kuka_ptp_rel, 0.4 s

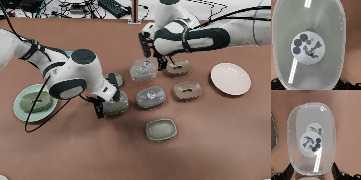R joints 21 46 18 -84 -16 128 -61, 591 -113 70, 1 1 -100, 97 25 1, 79. L joints -20 23 -25 -133 19 151 13, 357 159 32, -1 0 -100, -96 -28 1, 82. Camera 0 0 802, 51 0 -86, 1 -100 1

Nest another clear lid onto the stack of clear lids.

R: PTP_REL {A1 0.19, A2 1.62, A3 -0.01, A4 0.38, A5 -0.61, A6 1.14, A7 0.43}
R: GRIP(70.2)
L: PTP_REL {A1 -0.61, A2 1.76, A3 1.06, A4 0.17, A5 1.51, A6 1.48, A7 -0.92}
L: GRIP(71.8)
